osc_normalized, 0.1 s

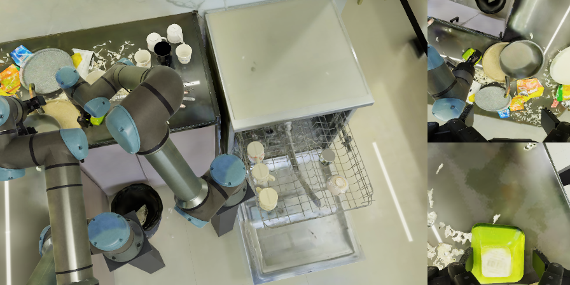R 502 120 17, 0 0 -100, -75 66 0, 77. L 379 266 428, 48 0 -88, 0 100 0, 88. Camera -331 16 1489, 32 -17 -93, -47 -89 0

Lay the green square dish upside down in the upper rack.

[0.012, -0.007, -0.026, 0.000, 0.000, 0.000, -0.74, 0.000, 0.000, 0.000, 0.000, 0.000, 0.000, -1.00]
